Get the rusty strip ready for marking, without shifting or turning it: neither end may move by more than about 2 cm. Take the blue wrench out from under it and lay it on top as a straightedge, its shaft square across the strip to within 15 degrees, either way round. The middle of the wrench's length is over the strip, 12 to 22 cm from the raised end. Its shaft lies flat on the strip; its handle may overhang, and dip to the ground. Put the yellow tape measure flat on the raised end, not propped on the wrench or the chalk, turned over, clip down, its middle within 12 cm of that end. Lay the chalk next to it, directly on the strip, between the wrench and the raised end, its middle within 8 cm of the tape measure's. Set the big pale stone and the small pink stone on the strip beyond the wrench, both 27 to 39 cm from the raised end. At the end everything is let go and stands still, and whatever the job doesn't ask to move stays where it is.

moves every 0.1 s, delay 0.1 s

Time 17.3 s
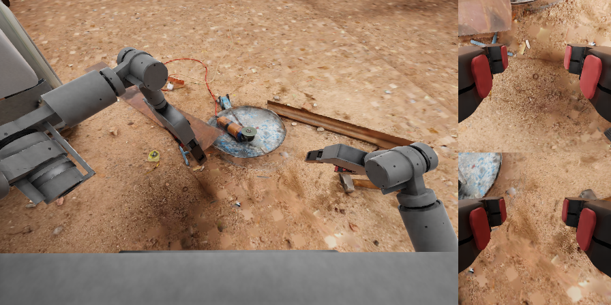C553 R595690376500584554594518472106e607633260 L460686386518597514566498425106e406580312 E500554

B521501483
B520501482
B520500482
B520500482
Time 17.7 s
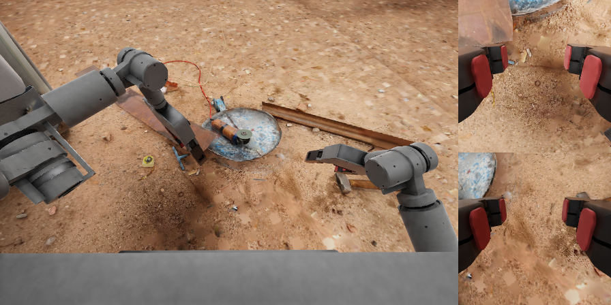C554 R598682372501584554594518471106e609625256 L463678384518597513565498424106e408572310 E500554

B520500483
B521501483
B521501483
B521501483
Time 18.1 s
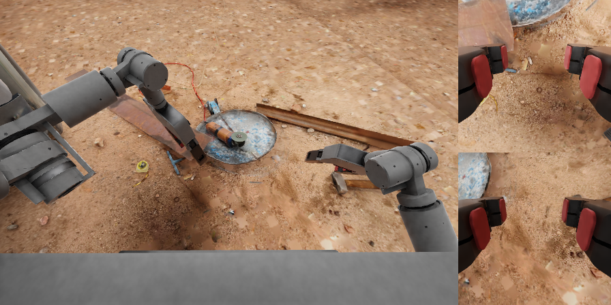C553 R597685374500584554594518471106e608628258 L462681386518597513565498424106e407575312 E500554

B520501483
B520501483
B520501482
B520501483
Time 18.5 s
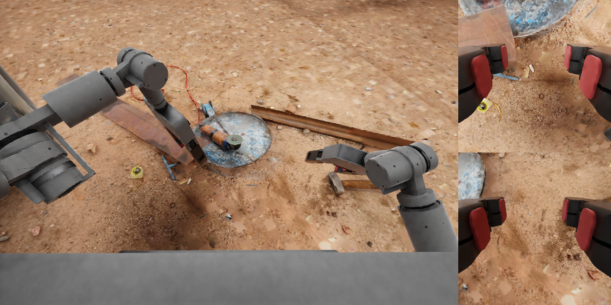C555 R600689371500584554594518471106e611632255 L464685382518597513565498424106e409579308 E500554

B520501483
B520501483
B520501482
B521501482
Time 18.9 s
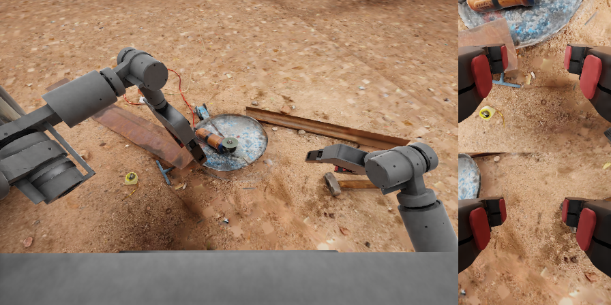C554 R597687372500584554594518472106e608630256 L461683383518597513565498424106e406577309 E500554

B521501482
B521501483
B521501483
B520501483
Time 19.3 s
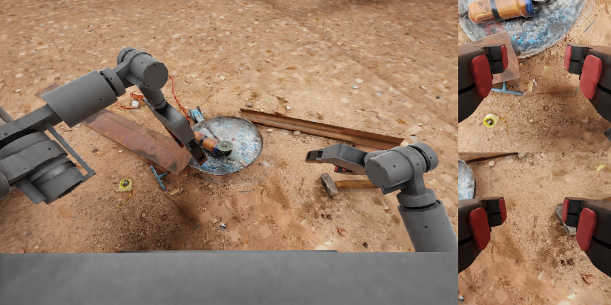C554 R601688373501584554594518471106e611631256 L465684385518597513565498424106e410578311 E500554

B520501483
B520501483
B520501483
B520501483
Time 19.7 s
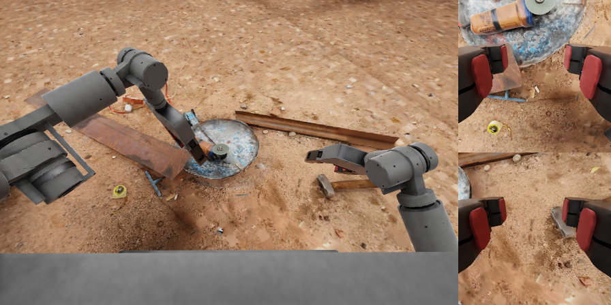C553 R599686374501584554594518471106e609629257 L463682386518597513565498424106e408576313 E500554

B520501482
B521501482
B521501482
B521501483
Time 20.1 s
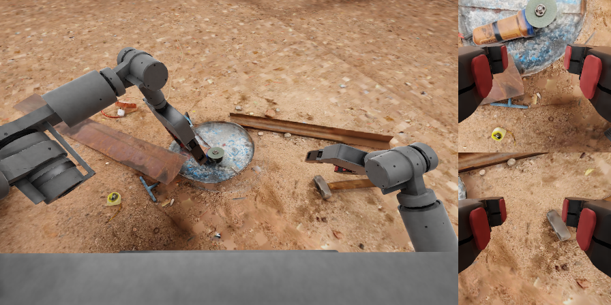C553 R597685375501584554594518471106e607628259 L462681387518597513565498424106e406575314 E500554

B521501483
B520502483
B520502483
B520502483
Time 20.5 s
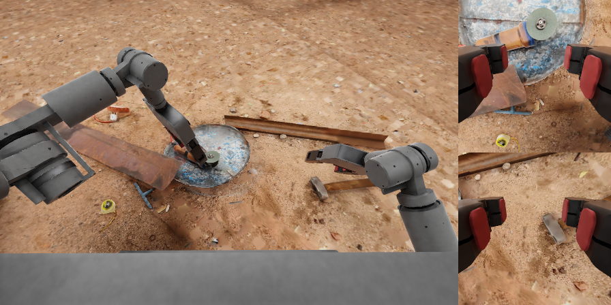C554 R602682377501584554594518470106e611625261 L466678390518597513564499423106e411572317 E500554

B520501483
B520501482
B521501482
B521501482
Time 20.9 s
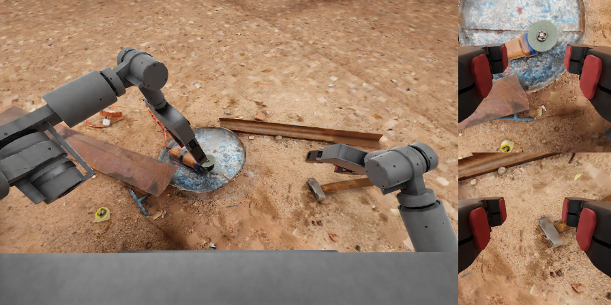C554 R596689375500584554594518471106e607632258 L461685387518597513565499424106e406579313 E500554

B521501483
B521501483
B520501483
B520501483
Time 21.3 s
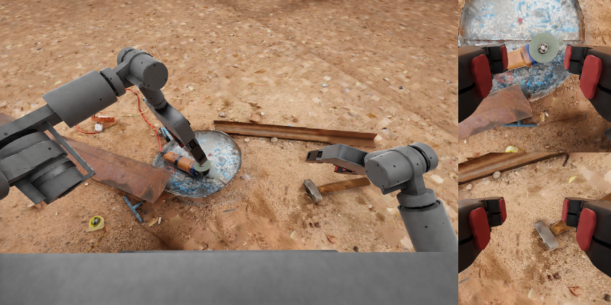C554 R602689377501584554594518471106e612632261 L466684390518597513565499424106e411579316 E500554

B520502483
B520502483
B521502483
B521501483
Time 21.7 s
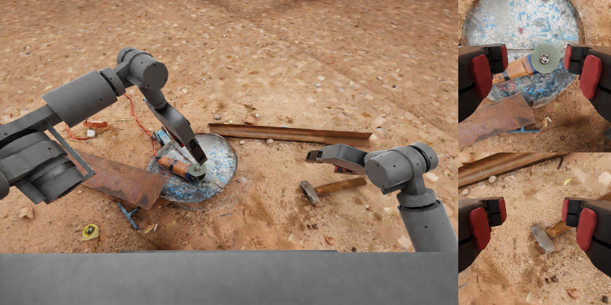C553 R602687373501584554594518470106e612630257 L467682386518597513564498423106e411577313 E500554

B521501482
B521501482
B515501487
B510501491
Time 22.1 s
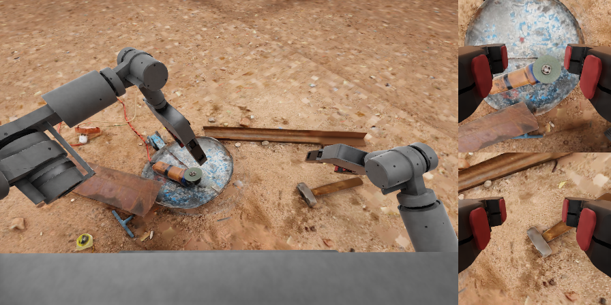C553 R598685375500584554594518473106e610628259 L462680385518597514566499425106e408574310 E500554

B506500495
hold
hold
hold
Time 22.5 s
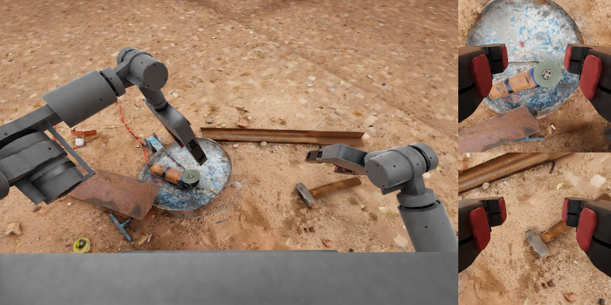C553 R597685375499584554595518473106e610628259 L462680384518597514566499425106e408574310 E500554

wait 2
L500501499500501501500e503499500
L499502497500503501500e503499500
L498503495499505501500e500501500
L497504492499508501500e500502500
L497504489499510501500e496505499
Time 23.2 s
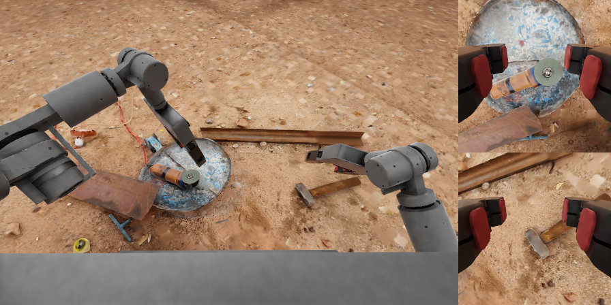C553 R601686373500584554594518471106e612629257 L465683382517598511559499420106e411577310 E500554

L495505486498512501500e496505499
L494505484498515501500e496506499
L495505482498517500500e494508498
L493507480498518500500e493508498
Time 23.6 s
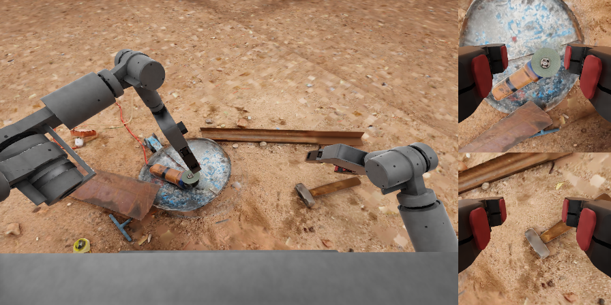C553 R601686373500584554594518471106e612629257 L462685376518598505540497408106e409579310 E500554

L493506479498519500500e492508498
L492505477498521499500e493508498
L492505477498522499500e493509497
L491505476498522498500e494508497
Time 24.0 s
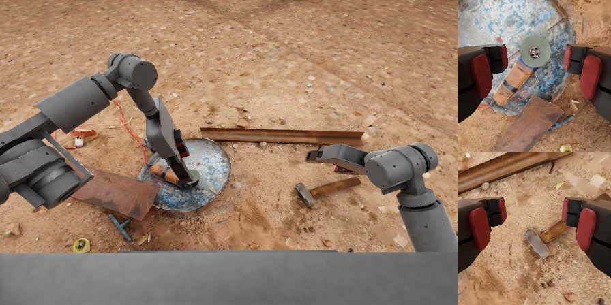C553 R601686373500584554594518471106e612629257 L460687368519598498514495401106e407581309 E500554

L491504476498523497500e492509497
L491504476499524497500e493509497
L491503476499524497500e492509496
L491502476499523496500e493508497
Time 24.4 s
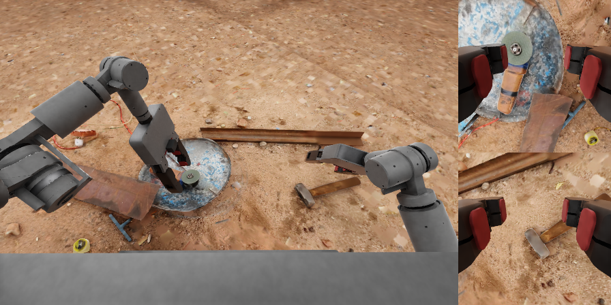C553 R601686373500584554594518471106e612629257 L456688356521597487473493404106e403585307 E500554

L491501476499523495500e492509496
L490502477499523495500e493508496
L491501478500522494500e494508496
L492500479500521494500e493509496
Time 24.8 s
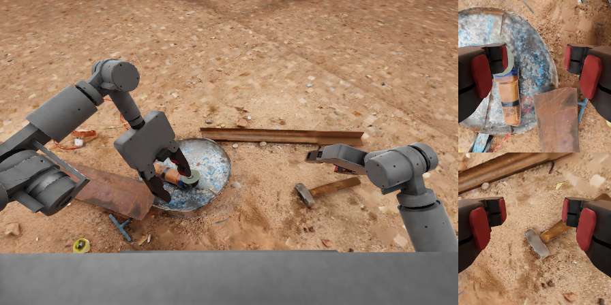C553 R601686373500584554594518471106e612629257 L452688346523595479442496419106e401588306 E500554

L492500480500520494500e495506497
L492499482500518494500e495506497
L492499483500517495500e496505497
L494499485500515495500e496505498
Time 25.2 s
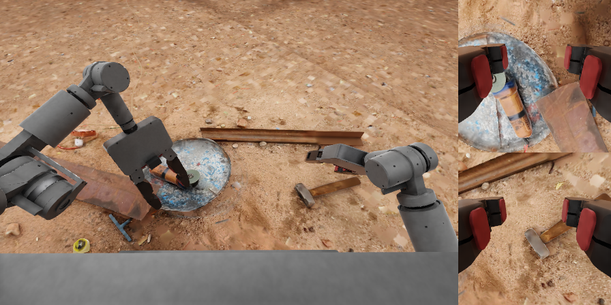C553 R601686373500584554594518471106e612629257 L449688339524593473423502436106e398591304 E500554

L495499487500513495500e496505497
L495499489501511496500e496505497
L496500492501509497500e497504498
L497500494500506497500e499501499
